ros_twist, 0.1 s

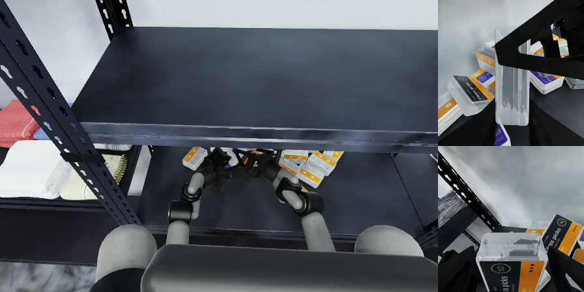R 476 -10 132, 71 70 -7, 56 -63 -54, 78. L 455 24 95, 63 -75 -19, -78 -62 -10, 29. Camera -33 41 783, 63 4 -78, 5 -100 -1

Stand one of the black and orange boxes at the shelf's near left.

right_twist: {linear: {x: -0.045, y: -0.061, z: 0.020}, angular: {x: 0.00, y: 0.00, z: 0.00}}
right_gripper: {position: 0.079}
left_twist: {linear: {x: 0.000, y: 0.000, z: 0.000}, angular: {x: 0.00, y: 0.00, z: 0.00}}
left_gripper: {position: 0.000}
